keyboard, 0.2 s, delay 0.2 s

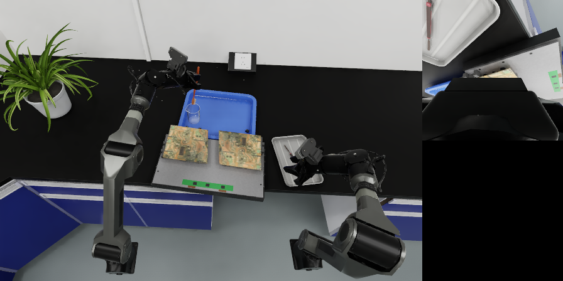R 284 733 406, -50 75 42, -63 2 -78, 42. L -50 635 736, 64 45 63, -73 8 68, 7. Camera 866, 1 82 57, 100 -1 0

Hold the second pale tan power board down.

L> a1 f16 w1 x7
